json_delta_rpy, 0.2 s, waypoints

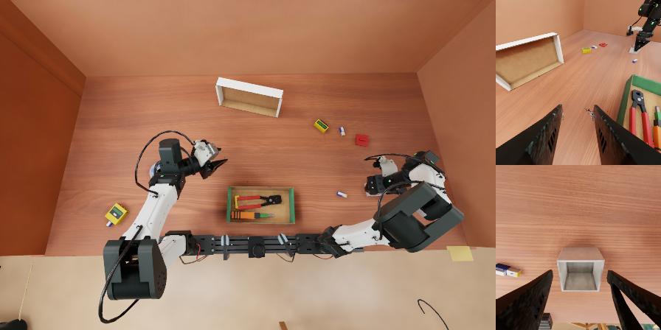R 199 -475 37, -1 0 -100, 0 -100 0, 77. L 303 119 146, 45 -78 -43, -87 -50 0, 44. Camera 39 25 878, 30 0 -95, -1 -100 0

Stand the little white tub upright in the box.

{"right": {"position": {"x": 1.8, "y": -2.0, "z": 1.0}, "rotation": {"roll": -0.1, "pitch": -0.5, "yaw": 0.8}, "grip": 0.83}, "left": {"position": {"x": -0.1, "y": 0.0, "z": 0.1}}}
